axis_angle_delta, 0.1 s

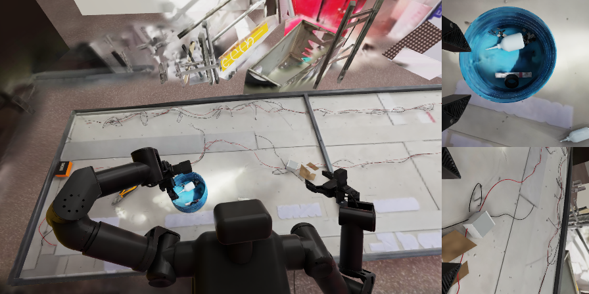R 365 -445 161, 72 31 -62, 37 -93 -2, 103. L 300 260 206, -7 -11 -99, -96 -26 9, 59. Camera -21 60 1229, 48 -3 -88, -5 -100 1

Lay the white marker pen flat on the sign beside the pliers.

left position: -0.1 -0.3 -1.5; rotation: 0.02 1.00 0.03 1.0; gripper: 2.5
